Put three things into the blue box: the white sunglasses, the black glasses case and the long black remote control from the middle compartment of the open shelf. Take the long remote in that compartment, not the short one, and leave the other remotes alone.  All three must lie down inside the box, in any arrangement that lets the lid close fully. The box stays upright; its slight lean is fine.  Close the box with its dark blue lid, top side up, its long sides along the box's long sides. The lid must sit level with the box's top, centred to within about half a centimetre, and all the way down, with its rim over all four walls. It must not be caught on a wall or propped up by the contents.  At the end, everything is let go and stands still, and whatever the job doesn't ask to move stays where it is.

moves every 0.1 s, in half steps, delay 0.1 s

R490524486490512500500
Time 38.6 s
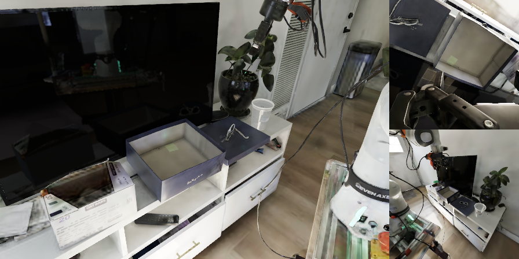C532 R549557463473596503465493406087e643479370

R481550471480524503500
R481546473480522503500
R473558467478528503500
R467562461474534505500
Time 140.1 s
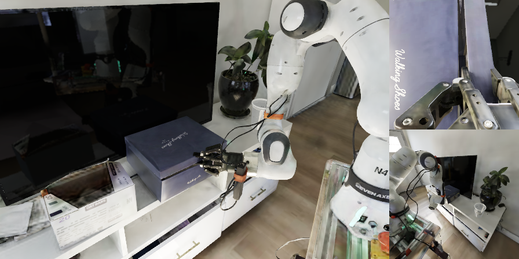C532 R503645436401502516499400502028e584525442

R514500488500496504509
R519502479500496504509
R527510471
R535514463
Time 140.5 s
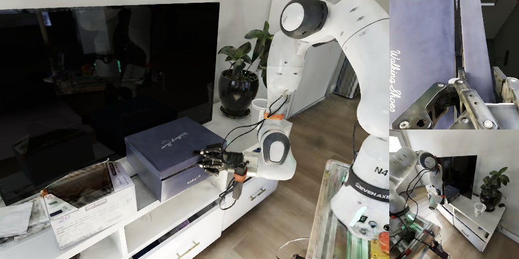C532 R503643436401500516501400501036e584525442

R540514457
R546508450498496498516
R548504448496496498516
R552470444496496498513
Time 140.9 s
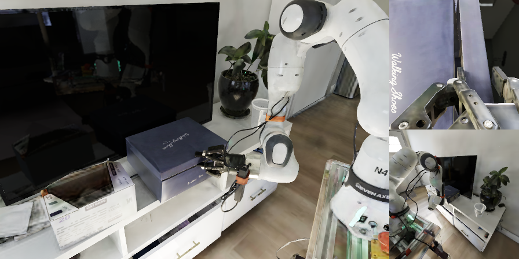C532 R505642433401497516503400500048e585525442

R558442442496496494500
R560412442496496494500
R556378450498496496500
R543392466
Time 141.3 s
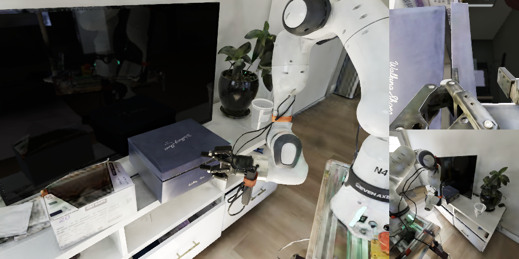C532 R510636425401500515501400501053e586520440

R531420479
R524452489
R518476493494498498500
R514486495492500498500
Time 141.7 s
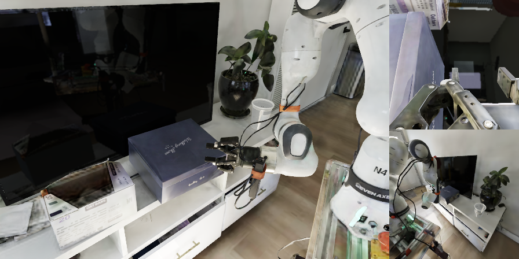C532 R513627423401499514501400499053e589510436

R512490498492500498500
R512490498494500498500
R512490500494500498500
R512490500494500498500
R512490500494500498500
R512490500494500498500
R512490500494500498500
R510490500
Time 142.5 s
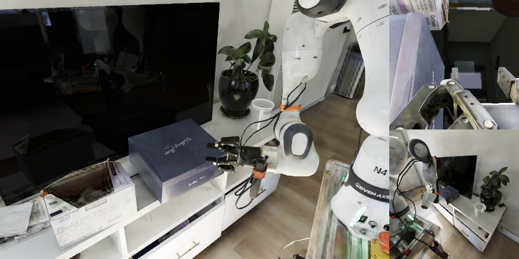C532 R513627423401499515501400500053e590509435

R508490500
R504492498
R500496498
hold
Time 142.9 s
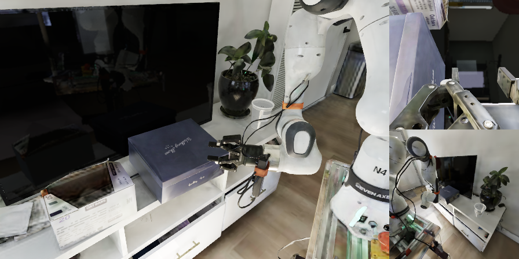C532 R515626423401500515500400502053e591508434

hold
hold
hold
hold
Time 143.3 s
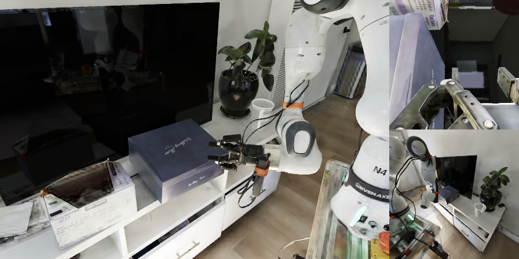C532 R514626423401500515500400502053e591507434

hold
hold
hold
hold
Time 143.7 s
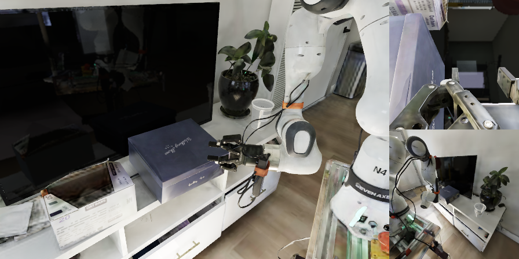C532 R514626423401500515500400502053e591507434

hold
hold
hold
hold
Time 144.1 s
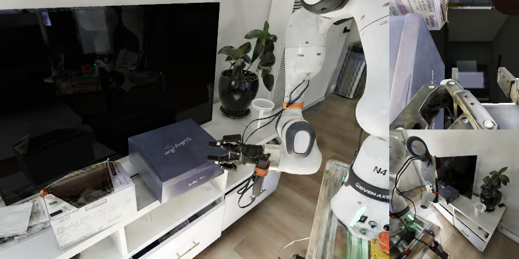C532 R514626423401500515500400502053e591507434

done
